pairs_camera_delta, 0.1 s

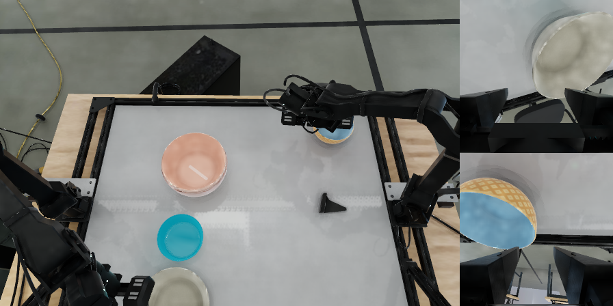R 251 -109 884, 21 -13 97, -98 -9 20, 41. L -222 336 661, 33 71 62, 93 -13 -35, 80. Camera 838, -2 -44 -90

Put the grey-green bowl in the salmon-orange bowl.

R: position x=+0 y=+0 z=+0 rotation rx=+0.0 ry=+0.0 rz=+0.1 grip=+1 | L: position x=+2 y=+2 z=+4 rotation rx=+0.0 ry=-0.1 rz=-0.2 grip=-38
